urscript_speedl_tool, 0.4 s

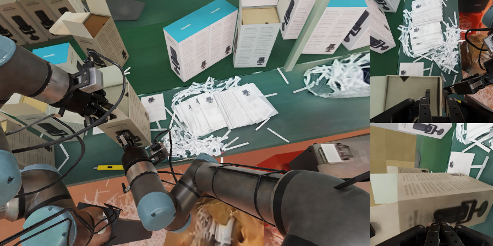R -247 578 269, -49 37 79, 20 93 -32, 0. L -252 468 291, 21 95 21, 16 18 -97, 25. Camera 749, -8 88 46, 100 9 0

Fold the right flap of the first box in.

speedl(in_tool([-0.001, 0.000, -0.002, 0.00, 0.00, 0.00]), a=5) # right
rq_move(255) # right
speedl(in_tool([0.002, -0.002, -0.004, 0.01, 0.01, 0.00]), a=5) # left
rq_move(138) # left
